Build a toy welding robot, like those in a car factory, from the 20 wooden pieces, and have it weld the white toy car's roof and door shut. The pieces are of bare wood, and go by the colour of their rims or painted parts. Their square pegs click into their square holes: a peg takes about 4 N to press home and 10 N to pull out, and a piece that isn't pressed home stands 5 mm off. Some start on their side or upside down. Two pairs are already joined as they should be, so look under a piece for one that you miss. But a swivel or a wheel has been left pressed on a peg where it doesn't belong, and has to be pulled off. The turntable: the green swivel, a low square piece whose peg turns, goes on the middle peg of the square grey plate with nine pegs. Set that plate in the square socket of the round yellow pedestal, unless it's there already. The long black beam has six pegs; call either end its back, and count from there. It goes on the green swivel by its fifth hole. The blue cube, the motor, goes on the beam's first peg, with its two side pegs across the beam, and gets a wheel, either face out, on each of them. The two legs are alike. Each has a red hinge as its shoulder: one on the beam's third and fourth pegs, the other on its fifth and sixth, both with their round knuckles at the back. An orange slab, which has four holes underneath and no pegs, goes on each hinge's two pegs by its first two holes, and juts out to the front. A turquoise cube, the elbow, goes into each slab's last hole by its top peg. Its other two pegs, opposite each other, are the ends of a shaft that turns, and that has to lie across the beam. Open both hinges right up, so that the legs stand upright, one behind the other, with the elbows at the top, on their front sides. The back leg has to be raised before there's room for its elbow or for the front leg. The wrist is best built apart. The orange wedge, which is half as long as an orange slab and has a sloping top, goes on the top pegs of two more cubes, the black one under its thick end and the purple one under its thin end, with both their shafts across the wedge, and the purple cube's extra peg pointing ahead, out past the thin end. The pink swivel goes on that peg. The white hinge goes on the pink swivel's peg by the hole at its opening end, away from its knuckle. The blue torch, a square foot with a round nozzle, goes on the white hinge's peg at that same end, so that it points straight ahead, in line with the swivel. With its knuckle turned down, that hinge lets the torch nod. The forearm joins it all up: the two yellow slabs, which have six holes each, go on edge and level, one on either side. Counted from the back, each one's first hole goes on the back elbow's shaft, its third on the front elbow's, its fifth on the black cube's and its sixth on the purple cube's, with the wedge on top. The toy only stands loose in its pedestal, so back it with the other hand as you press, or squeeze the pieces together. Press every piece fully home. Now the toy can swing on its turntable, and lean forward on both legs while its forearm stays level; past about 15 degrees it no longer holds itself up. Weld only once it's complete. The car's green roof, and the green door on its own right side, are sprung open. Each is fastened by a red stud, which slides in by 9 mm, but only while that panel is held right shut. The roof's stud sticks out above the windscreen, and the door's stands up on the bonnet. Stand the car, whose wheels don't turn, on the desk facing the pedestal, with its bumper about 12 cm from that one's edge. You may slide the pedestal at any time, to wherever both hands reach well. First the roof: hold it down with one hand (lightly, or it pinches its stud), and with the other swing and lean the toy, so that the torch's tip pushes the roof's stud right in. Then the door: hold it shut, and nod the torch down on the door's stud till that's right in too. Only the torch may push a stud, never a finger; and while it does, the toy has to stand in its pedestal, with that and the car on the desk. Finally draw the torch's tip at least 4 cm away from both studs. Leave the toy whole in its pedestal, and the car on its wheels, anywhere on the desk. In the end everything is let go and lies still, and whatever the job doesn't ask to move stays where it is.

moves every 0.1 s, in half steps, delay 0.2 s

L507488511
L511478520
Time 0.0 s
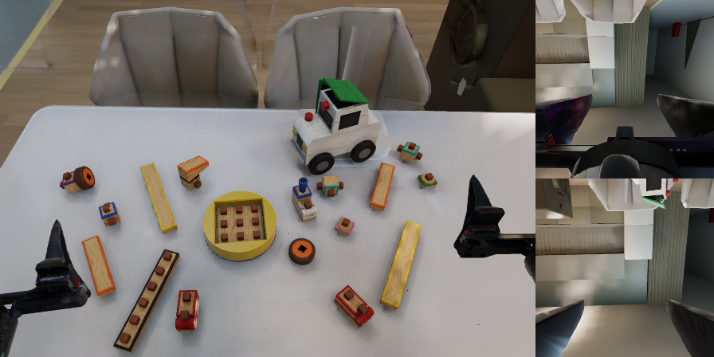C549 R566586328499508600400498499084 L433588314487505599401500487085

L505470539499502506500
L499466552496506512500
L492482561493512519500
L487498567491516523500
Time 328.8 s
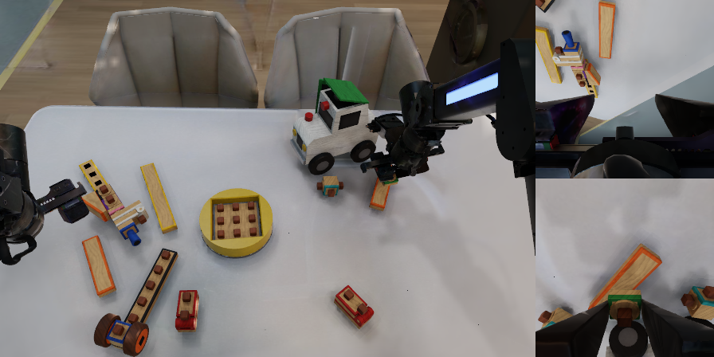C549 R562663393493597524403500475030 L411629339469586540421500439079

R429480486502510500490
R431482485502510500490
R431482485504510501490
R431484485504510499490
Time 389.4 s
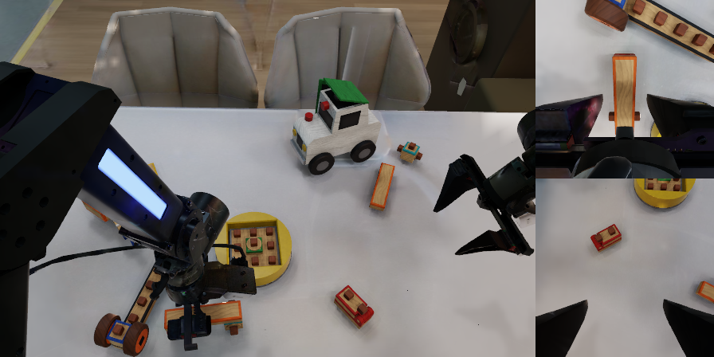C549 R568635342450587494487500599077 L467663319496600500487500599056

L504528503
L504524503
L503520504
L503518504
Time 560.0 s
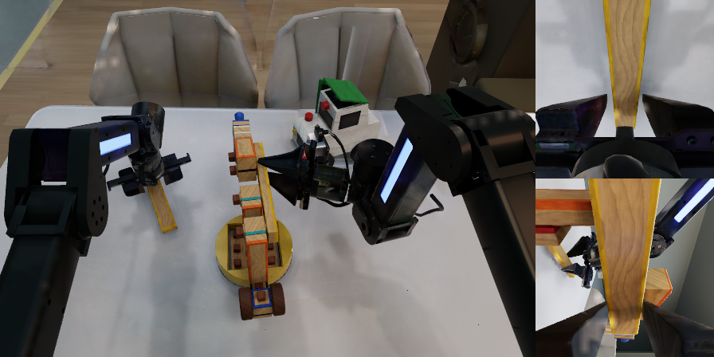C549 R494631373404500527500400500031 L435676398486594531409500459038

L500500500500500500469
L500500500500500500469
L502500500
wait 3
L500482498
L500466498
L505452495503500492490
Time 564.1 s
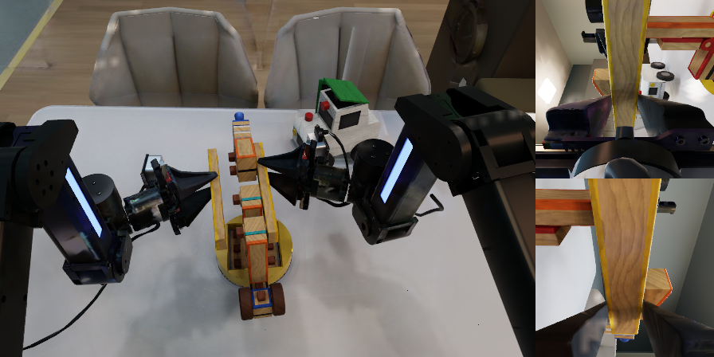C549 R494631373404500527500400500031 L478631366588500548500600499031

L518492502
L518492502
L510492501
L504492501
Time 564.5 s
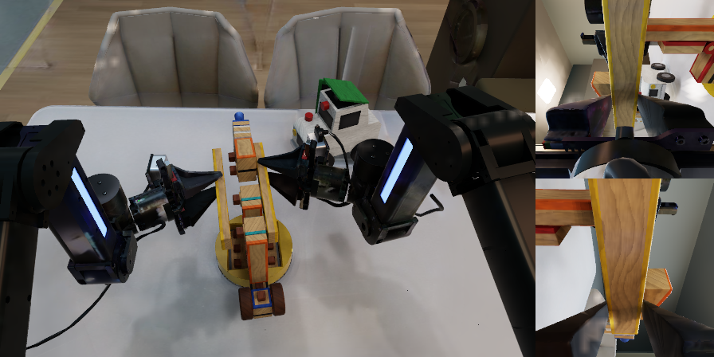C549 R494631373404500527500400500031 L480631366588500548500600499031

L502492502
L502492502
L502492500
L502492500
L500496500
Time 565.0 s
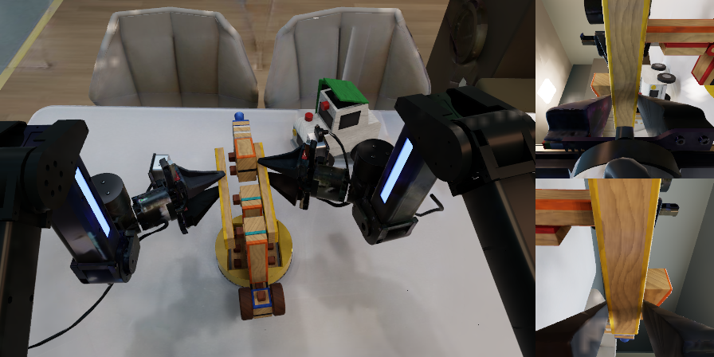C549 R494631373404500527500400500031 L481631366588500548500600499031

hold
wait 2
L502498498
L504498499500502498490
L504498501
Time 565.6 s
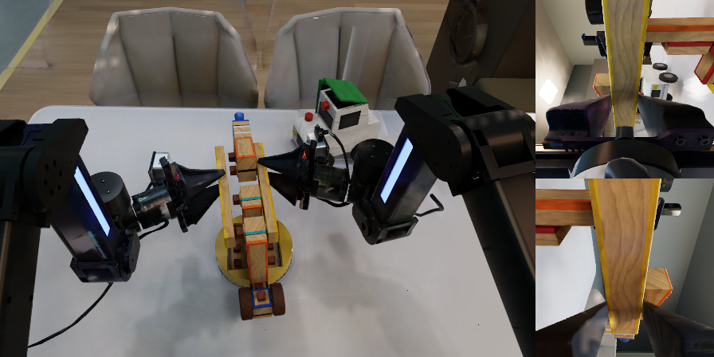C549 R494631373404500527500400500031 L481630366588500548500600501031

L504498501500504500490
hold
hold
hold
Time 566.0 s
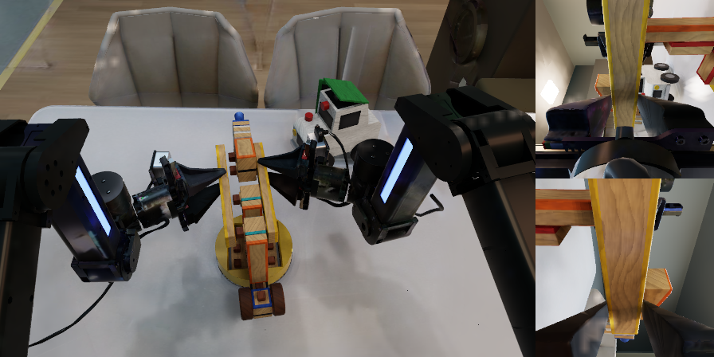C549 R494631373404500527500400500031 L481629366588499547500600501031

hold
hold
hold
hold
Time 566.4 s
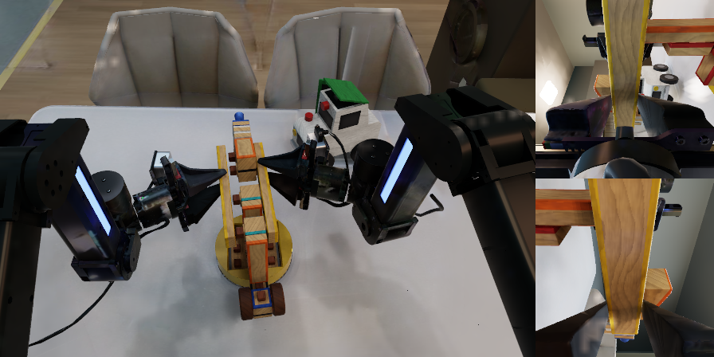C549 R494631373404500527500400500031 L481630366588500547500600501031

L504498501
L504500499
L504500501
L504500503
hold
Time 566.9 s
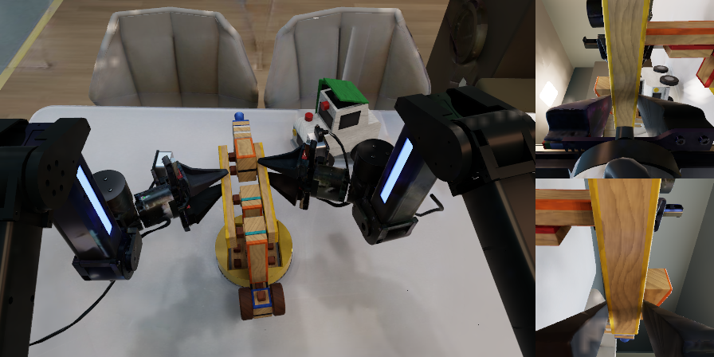C549 R494631373404500527500400500031 L482629366589500546500600501031

L504502503
L504502503
L504504503
L504504503
L505504505
L506504503
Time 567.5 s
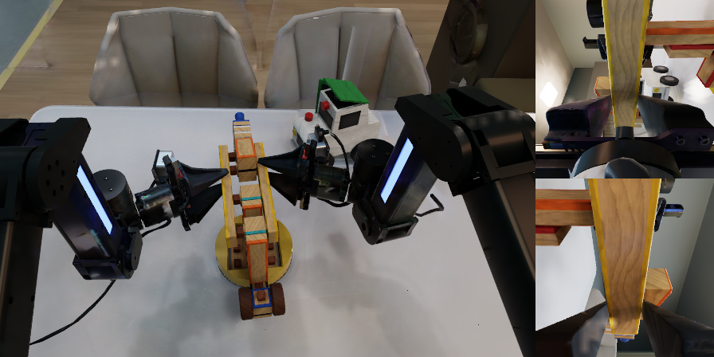C549 R494631373404500527500400501031 L482629366589500546500600501031

L506504501
L508502501
L510502501498500500490
L508502501
L508504501
L508502501
L508502501
L508502501
L508502501
L506502501
L506502499
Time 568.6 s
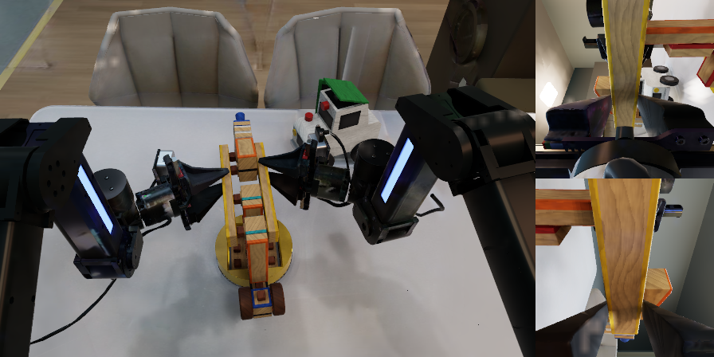C549 R494631373404500527501400501031 L482629366589500546500600501031

L506500497
L506500497
L506500497
L506500497
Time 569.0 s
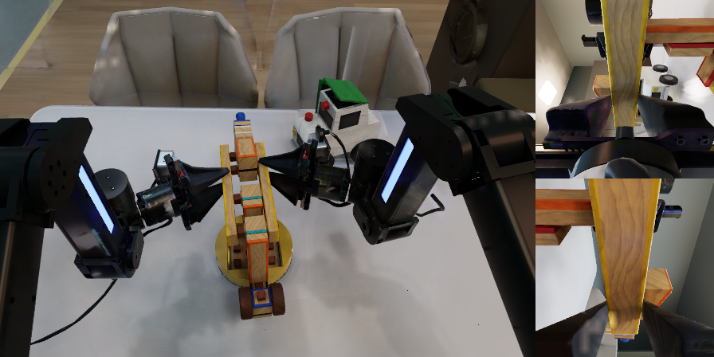C549 R494631373404500527501400501031 L482630367588500547500600500031

L506500497
L504498497
L504498497
L503500496
L499500496
L495498493
L493496493
L493496493
L493494491
L495494493
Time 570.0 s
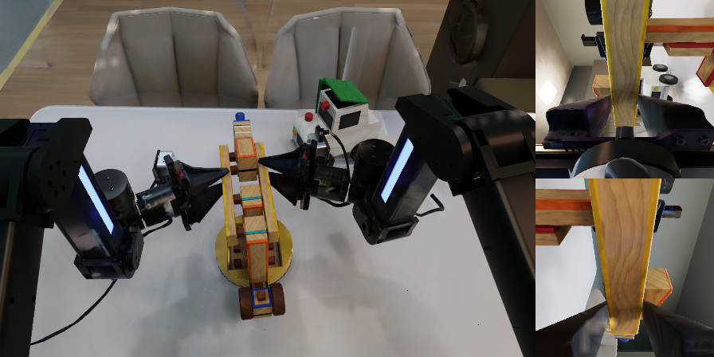C549 R494631373404500527501400501031 L482630367588500547500600500031

L497494496
L497494496
L497494496
L497494496
L497494496
L497494496
L497496496
L497496496
L498496498
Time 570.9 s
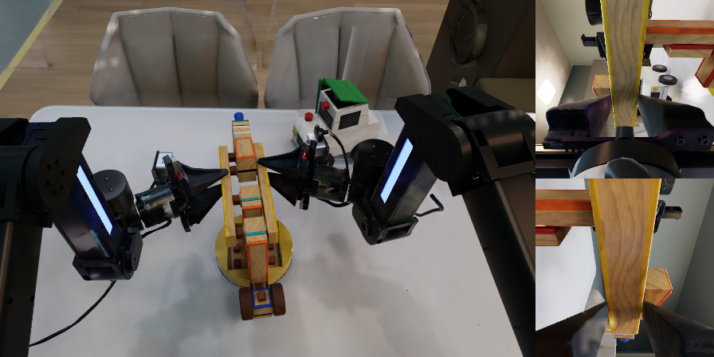C549 R494631372404500526501400500031 L482630366588500547500600499031

R503500504
R503500504
R504502503
R503502504
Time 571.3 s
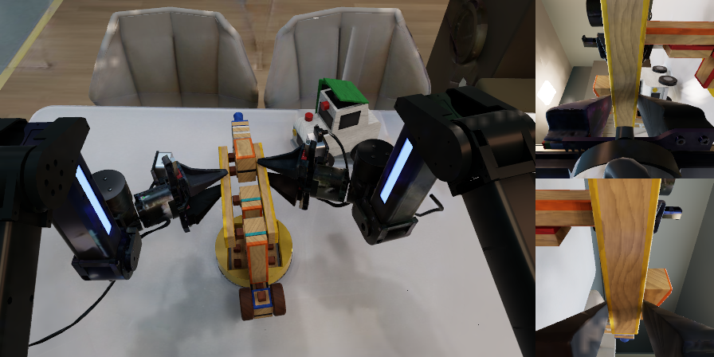C549 R494631372403500526500400500031 L482630366589500546500600499031

R501500504
R502500502 L500498500504500501490
R504502503
R504502503 L500498498506498501490
R504500503 L500498498508496501490
R503502504 L500498500506498501490
L500506502
L498514502494496499490
L498514502494496499490
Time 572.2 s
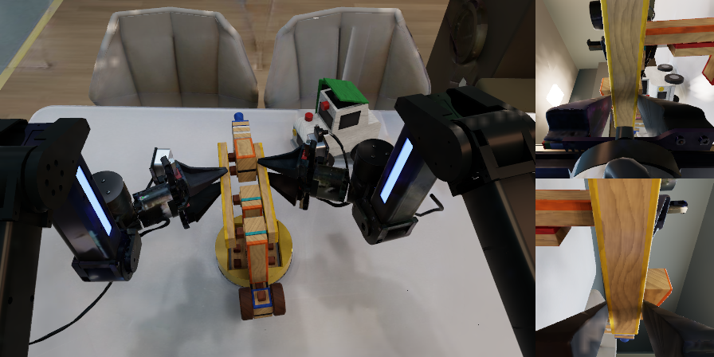C549 R494631372404500526500400501031 L482627365589497546500600506031

L498512502494496499490
L497512504492498499490
L498512502492498499490
L498508502
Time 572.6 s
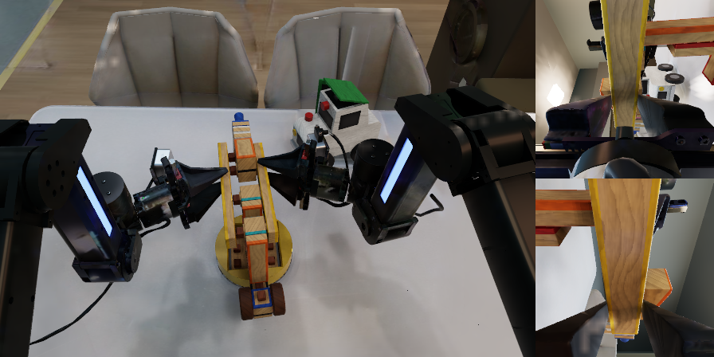C549 R494631373404500526500400501031 L482628365589497546500600506031

L498502502
hold
hold
L497502504
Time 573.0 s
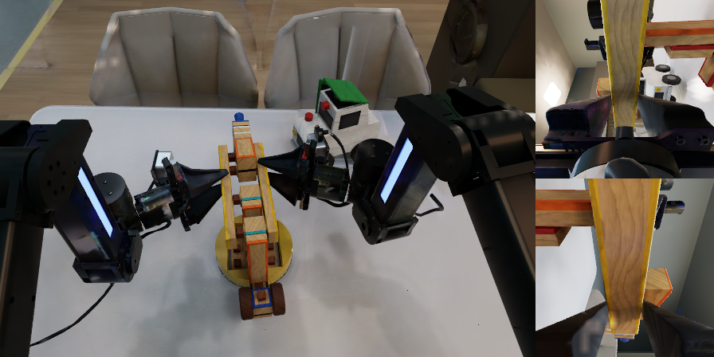C549 R494631373404500527500400501031 L482629365588498547500600504031

L497504504498498500490
L497506506496498499490
L495504507
L497502508
L495500505
